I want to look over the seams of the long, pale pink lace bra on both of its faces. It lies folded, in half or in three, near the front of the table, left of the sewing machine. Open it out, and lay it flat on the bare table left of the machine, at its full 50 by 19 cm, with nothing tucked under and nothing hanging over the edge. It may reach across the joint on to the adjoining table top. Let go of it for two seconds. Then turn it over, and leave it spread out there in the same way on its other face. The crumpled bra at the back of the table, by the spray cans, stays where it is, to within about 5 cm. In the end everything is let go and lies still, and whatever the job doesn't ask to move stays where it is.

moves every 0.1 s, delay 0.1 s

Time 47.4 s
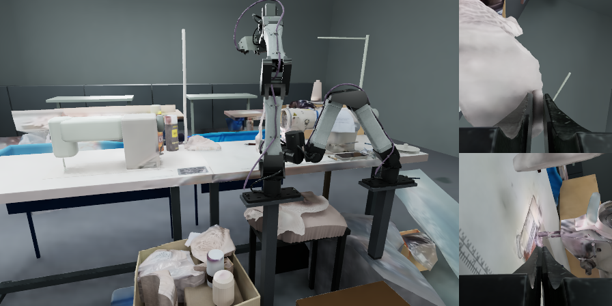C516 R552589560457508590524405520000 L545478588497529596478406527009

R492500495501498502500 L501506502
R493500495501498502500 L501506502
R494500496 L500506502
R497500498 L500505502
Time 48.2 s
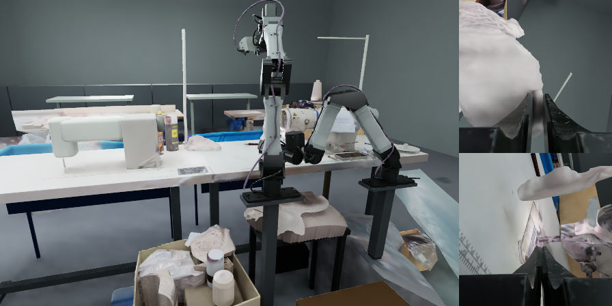C516 R550589559455506589526405519000 L545478588497529596478407528009

L500503501
L500503501
hold
hold
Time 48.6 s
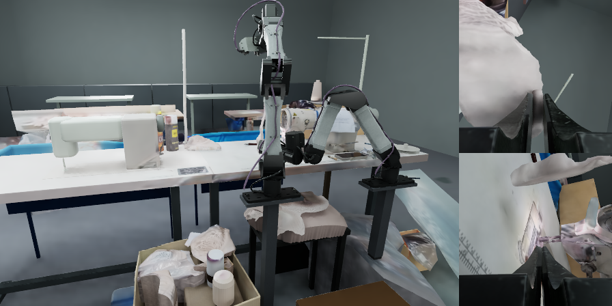C516 R550589559455506589526405519000 L545479588497530595478407528009

hold
hold
hold
hold
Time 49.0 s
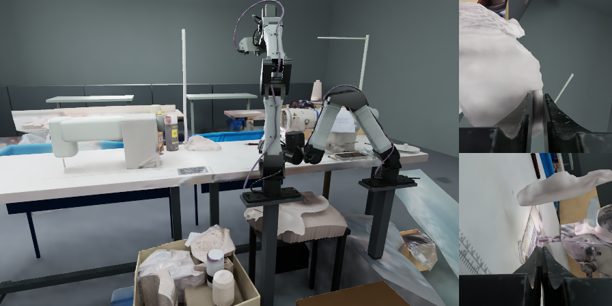C516 R550589559455506589526405519000 L545479588497530595478407529009

hold
hold
hold
hold
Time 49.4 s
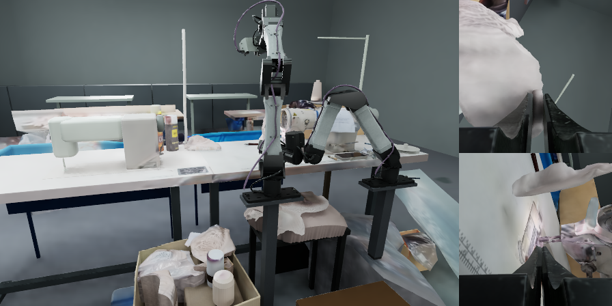C516 R550589559455506589526405519000 L545479589497530595478407529009

hold
hold
hold
hold
